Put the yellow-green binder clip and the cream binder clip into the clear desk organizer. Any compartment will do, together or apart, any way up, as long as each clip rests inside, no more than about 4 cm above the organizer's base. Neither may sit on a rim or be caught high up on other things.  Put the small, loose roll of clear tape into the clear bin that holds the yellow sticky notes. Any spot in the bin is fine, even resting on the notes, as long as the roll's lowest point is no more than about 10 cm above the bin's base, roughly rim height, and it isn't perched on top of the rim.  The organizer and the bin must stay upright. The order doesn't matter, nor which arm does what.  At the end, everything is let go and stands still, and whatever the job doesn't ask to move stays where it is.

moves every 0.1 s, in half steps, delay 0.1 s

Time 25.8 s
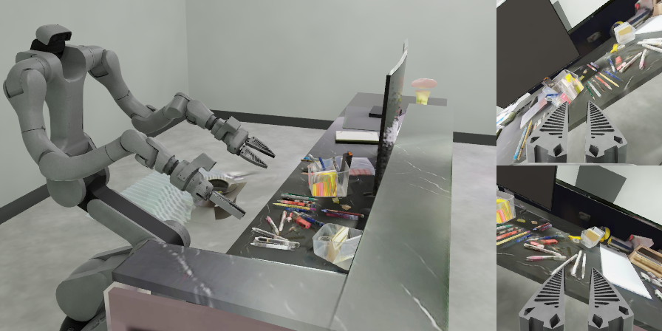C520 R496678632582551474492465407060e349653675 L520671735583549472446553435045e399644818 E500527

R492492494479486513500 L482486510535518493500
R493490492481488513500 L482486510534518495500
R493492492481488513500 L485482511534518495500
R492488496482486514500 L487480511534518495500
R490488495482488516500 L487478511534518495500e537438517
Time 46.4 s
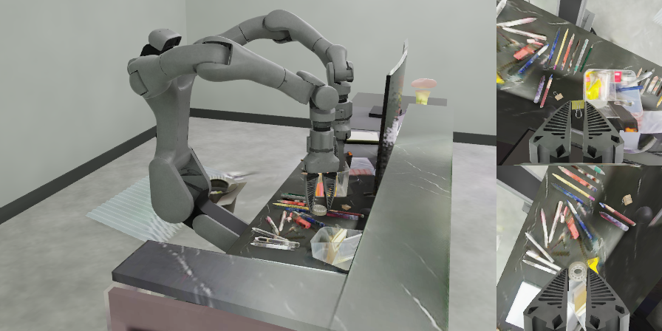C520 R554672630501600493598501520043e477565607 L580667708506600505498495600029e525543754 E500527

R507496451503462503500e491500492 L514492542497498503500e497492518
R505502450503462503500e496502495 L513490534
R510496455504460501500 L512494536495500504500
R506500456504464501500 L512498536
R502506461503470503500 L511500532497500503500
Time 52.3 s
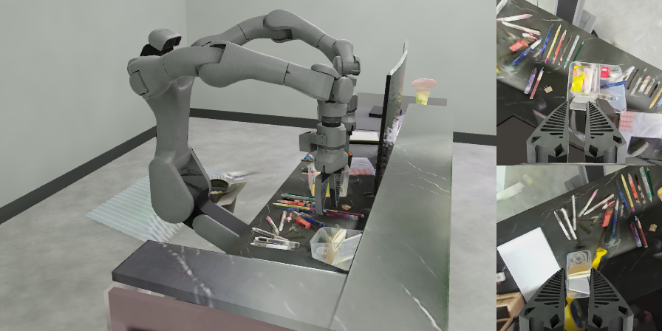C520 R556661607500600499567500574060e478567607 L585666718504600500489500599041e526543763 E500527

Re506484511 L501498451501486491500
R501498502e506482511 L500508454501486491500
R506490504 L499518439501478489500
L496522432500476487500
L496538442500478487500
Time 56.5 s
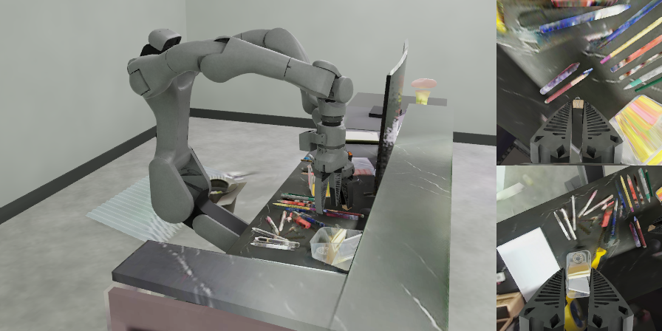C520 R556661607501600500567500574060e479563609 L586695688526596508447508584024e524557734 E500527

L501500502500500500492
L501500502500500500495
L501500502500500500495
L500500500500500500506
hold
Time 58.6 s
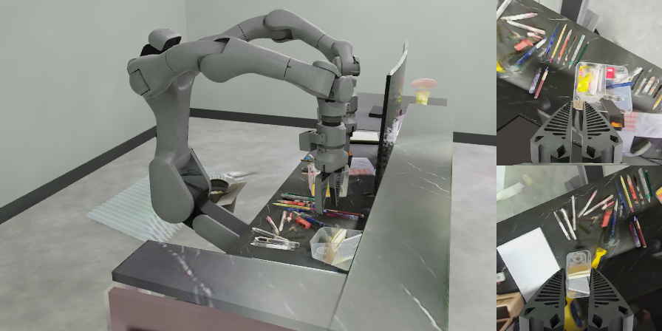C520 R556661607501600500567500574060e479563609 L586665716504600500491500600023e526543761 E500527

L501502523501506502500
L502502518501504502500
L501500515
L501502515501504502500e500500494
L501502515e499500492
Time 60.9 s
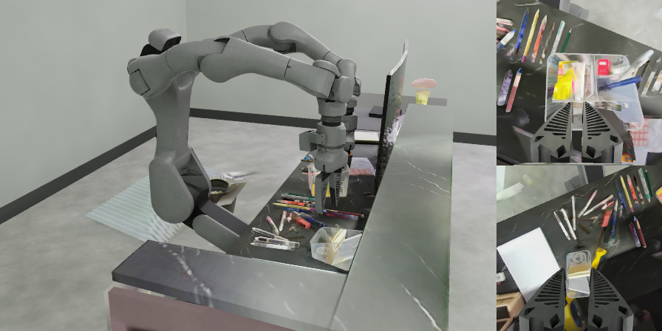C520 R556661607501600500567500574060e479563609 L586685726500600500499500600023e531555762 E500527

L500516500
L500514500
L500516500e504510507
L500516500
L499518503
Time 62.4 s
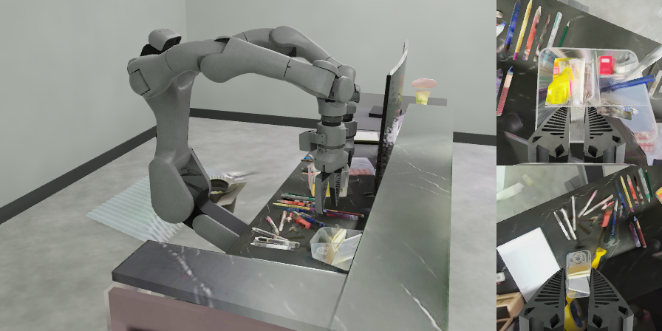C520 R556661607501600500567500574060e479563609 L586691727500600500499500600036e532557762 E500527

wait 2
L500474500
L500448500
L504412499
L504388501
L508378499499500498527
L508378499499500498527
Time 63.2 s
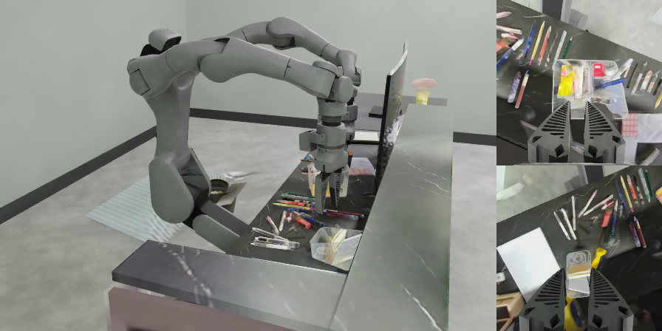C520 R556661607501600500567500574060e479563609 L585673727499600500499500600043e529550764 E500527

L508426499499500498513
L508474499
L503496501
hold
hold
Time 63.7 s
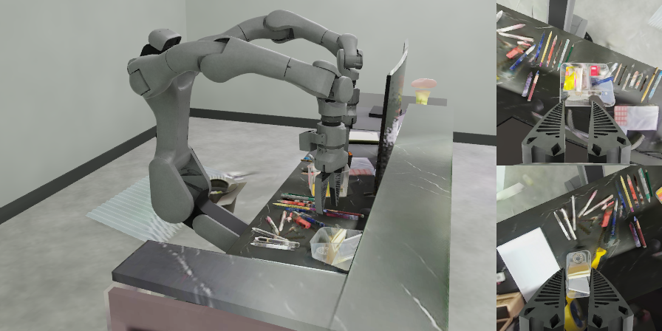C520 R556661607501600500567500574060e479563609 L586661726500600500499500600061e526544765 E500527

hold
hold
hold
hold
hold
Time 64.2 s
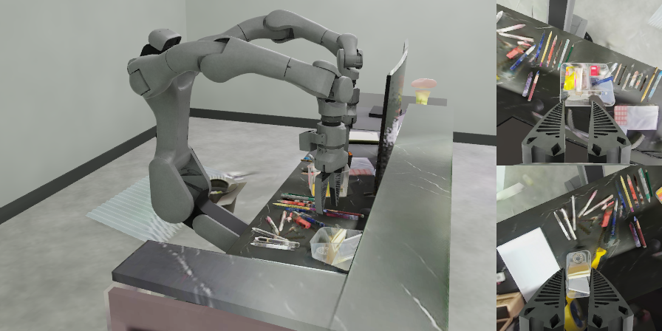C520 R556661607501600500567500574060e479563609 L586661726500600500499500600061e526544765 E500527

hold
hold
hold
hold
hold
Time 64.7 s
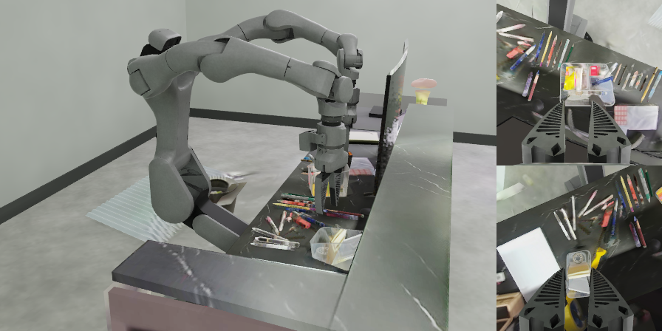C520 R556661607501600500567500574060e479563609 L586661726500600500499500600061e526544765 E500527

done
